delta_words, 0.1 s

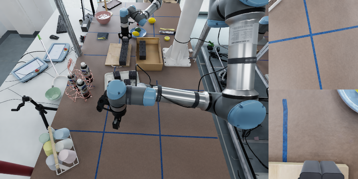R -95 945 1290, 0 100 0, 100 0 -6, 65. L -83 753 322, -4 100 3, 24 -2 97, 88. Camera 1008, 0 82 57, 100 0 0

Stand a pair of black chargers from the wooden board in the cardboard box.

R right 1 up 66 tipaway 0 close 39
